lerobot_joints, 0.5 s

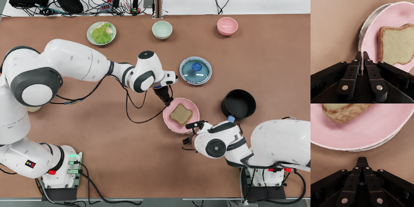R joints -37 -12 115 -162 -36 174 100, 107 -161 24, 28 7 -96, 25 -97 0, 1. L joints -27 34 -32 -115 -12 147 1, 289 -36 66, -29 -29 -91, -64 -65 41, 6. Camera -77 25 1033, 36 1 -93, -1 -100 -1
{"right_j1.pos": -37.2, "right_j2.pos": -12.5, "right_j3.pos": 114.8, "right_j4.pos": -162.2, "right_j5.pos": -36.0, "right_j6.pos": 173.6, "right_j7.pos": 100.0, "right_grip.pos": 2, "left_j1.pos": -27.0, "left_j2.pos": 34.2, "left_j3.pos": -32.0, "left_j4.pos": -114.5, "left_j5.pos": -12.2, "left_j6.pos": 147.5, "left_j7.pos": 1.1, "left_grip.pos": 7}

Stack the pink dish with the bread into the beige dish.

{"right_j1.pos": -40.0, "right_j2.pos": -13.9, "right_j3.pos": 116.5, "right_j4.pos": -160.2, "right_j5.pos": -35.9, "right_j6.pos": 174.1, "right_j7.pos": 97.8, "right_grip.pos": 1, "left_j1.pos": -28.6, "left_j2.pos": 36.7, "left_j3.pos": -30.6, "left_j4.pos": -113.1, "left_j5.pos": -11.1, "left_j6.pos": 149.0, "left_j7.pos": -0.1, "left_grip.pos": 0}
